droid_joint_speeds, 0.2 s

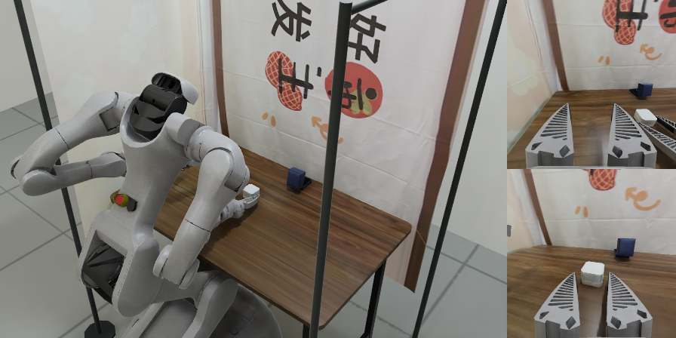R joints -95 0 -34 -115 -19 -4 -18, 383 52 25, 93 21 -31, 22 -98 1, 74. L joints 124 14 -11 -153 -16 11 5, 353 256 129, 93 -5 -37, -6 -100 -1, 99. Camera -836 -997 1244, 63 53 -56, 64 -77 0

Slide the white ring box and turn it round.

[0.08, 0.02, 0.03, 0.09, 0.05, 0.02, 0.02, 0.39, 0.00, 0.00, 0.00, 0.00, 0.00, 0.00, 0.00, 0.16]
